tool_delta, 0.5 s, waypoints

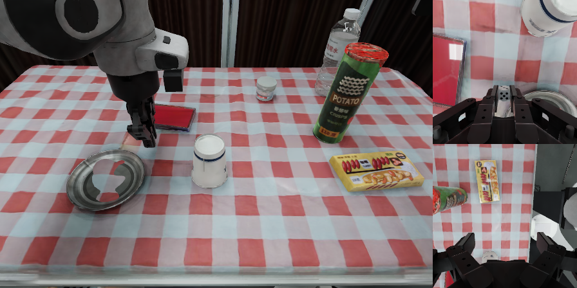R 227 74 235, 2 100 -5, 3 -5 -100, 85. L -126 324 334, 0 100 1, 7 1 -100, 16. Camera 377, 1 72 69, 100 -2 0

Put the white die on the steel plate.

L440554494498500534484
